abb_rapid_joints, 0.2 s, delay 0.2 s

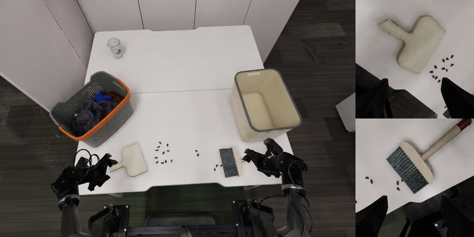R joints -20 60 -41 14 67 12, 187 -319 189, 23 18 -96, -59 -76 -28, 70. L joints 29 62 -33 -29 61 -13, 190 304 169, 32 -31 -90, 74 -51 44, 70. Camera 10 5 1005, 45 -1 -89, -4 -100 -1
T_ROB_R: MoveAbsJ [-20.4,60.3,-41.2,14.0,66.6,12.3], vmax, fine, tool0;
T_ROB_R: g_MoveTo 70.5;
T_ROB_L: MoveAbsJ [29.1,61.5,-33.3,-29.1,61.4,-13.1], vmax, fine, tool0;
T_ROB_L: g_MoveTo 69.6;

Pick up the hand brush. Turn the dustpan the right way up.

T_ROB_R: MoveAbsJ [-31.5,86.7,-48.3,20.2,67.3,20.1], vmax, fine, tool0;
T_ROB_R: g_MoveTo 64.7;
T_ROB_L: MoveAbsJ [39.7,86.9,-35.7,-40.4,60.3,-18.9], vmax, fine, tool0;
T_ROB_L: g_MoveTo 60.5;
